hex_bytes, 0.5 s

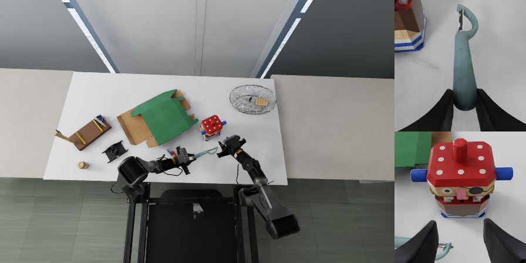R 172 935 263, -39 65 65, 87 2 50, 46. L 5 1056 195, 78 55 31, 36 2 -93, 24. Camera 1108, 3 95 32, 100 -3 0

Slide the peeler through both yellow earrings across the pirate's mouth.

8008008008008008008DA78C5C15508737FC793FFF
